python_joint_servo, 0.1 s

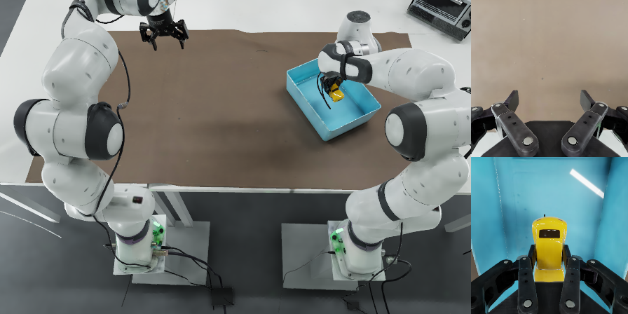R joints -3 1 11 -126 -2 128 -18, 527 -319 111, 0 -2 -100, 49 -87 1, 42. L joints -5 -5 -10 -102 -4 98 -14, 525 281 313, -1 -5 -100, 5 -100 5, 88. Camera -285 21 1152, 44 2 -90, 3 -100 -1
right.servo_j([-0.055, 0.016, 0.199, -2.200, -0.043, 2.234, -0.313])
right.gripper.move(0.042)
left.servo_j([-0.096, -0.089, -0.179, -1.783, -0.077, 1.717, -0.245])
left.gripper.move(0.088)

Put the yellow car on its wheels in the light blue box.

right.servo_j([-0.058, 0.088, 0.193, -2.240, -0.045, 2.352, -0.309])
right.gripper.move(0.002)
left.servo_j([-0.128, -0.143, -0.224, -1.895, -0.103, 1.811, -0.404])
